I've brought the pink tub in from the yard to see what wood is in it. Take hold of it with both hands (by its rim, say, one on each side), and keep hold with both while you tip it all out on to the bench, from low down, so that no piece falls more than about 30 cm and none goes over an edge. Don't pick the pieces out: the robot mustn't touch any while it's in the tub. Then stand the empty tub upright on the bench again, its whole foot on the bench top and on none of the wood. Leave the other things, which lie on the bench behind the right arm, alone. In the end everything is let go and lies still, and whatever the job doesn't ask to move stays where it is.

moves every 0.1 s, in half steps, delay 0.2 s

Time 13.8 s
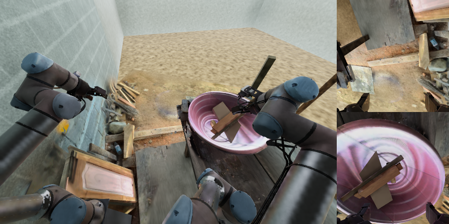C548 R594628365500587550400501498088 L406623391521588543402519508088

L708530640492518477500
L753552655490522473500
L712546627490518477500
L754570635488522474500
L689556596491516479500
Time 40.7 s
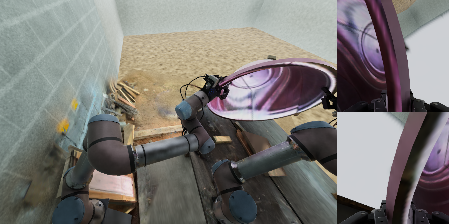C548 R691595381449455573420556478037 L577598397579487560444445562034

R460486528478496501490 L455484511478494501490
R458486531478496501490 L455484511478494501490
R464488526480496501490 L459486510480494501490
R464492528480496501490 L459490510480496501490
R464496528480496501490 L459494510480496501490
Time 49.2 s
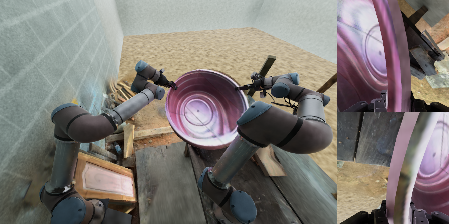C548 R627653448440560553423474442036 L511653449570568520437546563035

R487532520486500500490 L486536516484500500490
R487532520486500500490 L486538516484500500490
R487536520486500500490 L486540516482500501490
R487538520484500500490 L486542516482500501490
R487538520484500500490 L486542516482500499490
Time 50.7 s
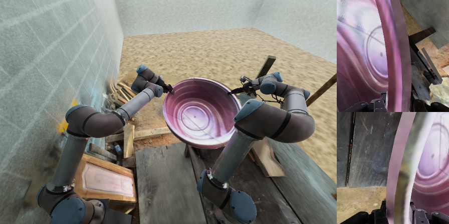C548 R622672455440572535423460451036 L506672456570572501437560549035

R498544510484500500490 L495546507484498500490
R498544510484500500490 L497548507482498501490
R497538509486500500490 L497542505484498500490
R497540509488500500490 L497542505484500500490
R497540507488500500490 L496544503484500500490
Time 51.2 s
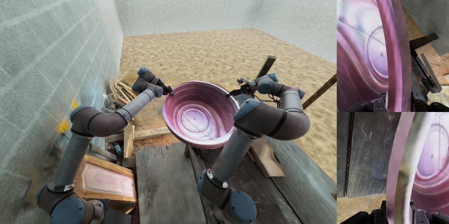C548 R621679457440574529423455454036 L506678458570572496437564544035

R499542506488500500490 L496546503484500500490
R499544506486500500490 L498546500484500500490
R499538506488500500490 L498542500486500500490
R510530500492500499490 L509534495490500500490
R519520493 L518526487492500499490
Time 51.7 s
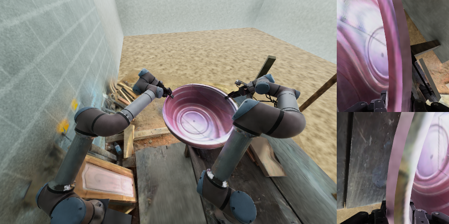C548 R621685457439576524423452458036 L506685458570571490437567539035

R530514487 L529518481
R538508482 L537512476
R543508479 L542512473
R536506482 L535508476
R536504482 L535506476
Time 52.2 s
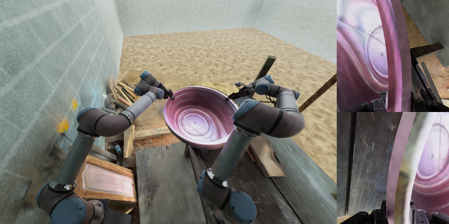C548 R623689456440577521423451459036 L508689457570570488437569536035

R538502482 L534502474
R539500480 L538500474
R541498479 L540498474
R541498479 L540498474
R536498482 L535498476
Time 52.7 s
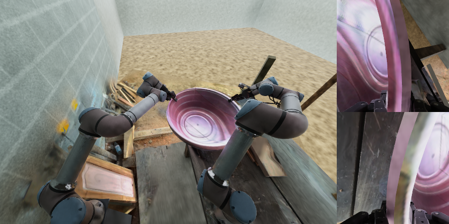C548 R629690452439577521423451459035 L514690454570570487437569536035

R534496487 L533496481
R533496491 L532496485
R528494496 L527496490
R517496503 L514496498
R506498511 L505498505
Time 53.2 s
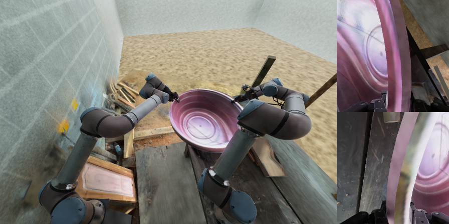C548 R634690449439577521423450459035 L519690451570570487437569536035

R498498516 L498500510
R493498519 L492500513
R489498520 L488500514
R489498520 L488500514
R491498520 L488500512
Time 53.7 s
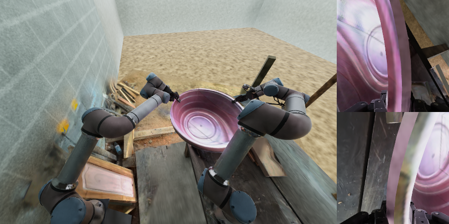C548 R635690450439577521423450459035 L520690451570570487437569536035

R491498518 L490500512
R493498517 L491500509
R492498515 L491500509
R494498515 L493500509
R494496515 L493500507
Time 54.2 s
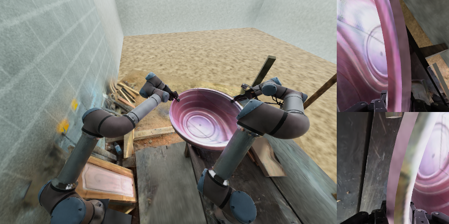C548 R634690452439577521423450459035 L518690453570570487437569536035

R496498513 L495502505
R496500511 L495504505
R496502511 L494504503
R497502509 L494506503
R497504509 L494506503
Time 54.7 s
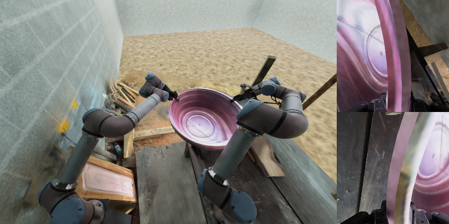C548 R633691453439577521423450459035 L518690455570570487437569536035

R497504509 L496508503
R497504509 L494508503
R497506507 L494508503
R497506507 L494508503
R497506507 L494508503
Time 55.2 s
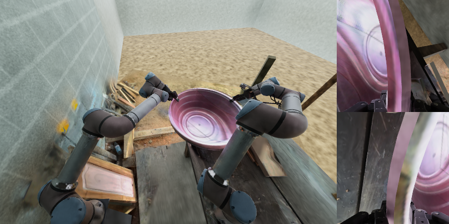C548 R632691454440577521423451459036 L517691455570570487437569536035

R497504505 L496506503
R499502504 L496504501
R499500504
hold
R501500504
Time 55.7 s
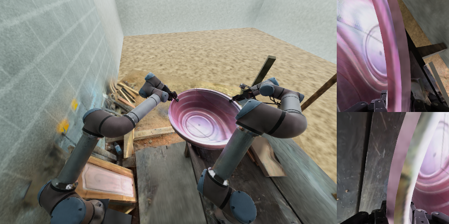C548 R632692455439577521423451459035 L516692455570570487437569536035

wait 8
R502498502498500500540 L502498500500500502540
R502498502498500500540 L502498500500500502540
R502500502498500500540 L502500500500500502540
R502498500500500500540 L502500500500500500540
R502496500500500500540 L502498498500500500540
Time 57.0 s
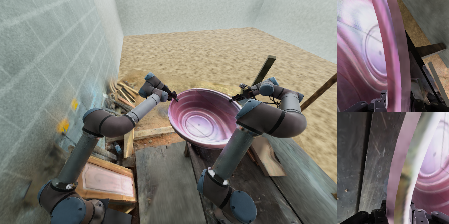C548 R632693455439577521423451459038 L516693456570571487437569536035

R502494498500500500531 L502494498500500500535
R510486496500500500515 L492486499500500500519
R517476493500500500513 L484478500500500500514
R523468492500500500510 L476470502500500500513
R527464490 L468462505500500500506
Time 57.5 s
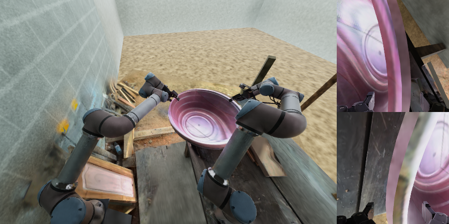C548 R632692455439577521423450459082 L516693456569571487437569536078

R529462489 L466460505
R529462489 L466460505
R529460489 L466456505
R529460489 L466456505
R531460489 L466456505
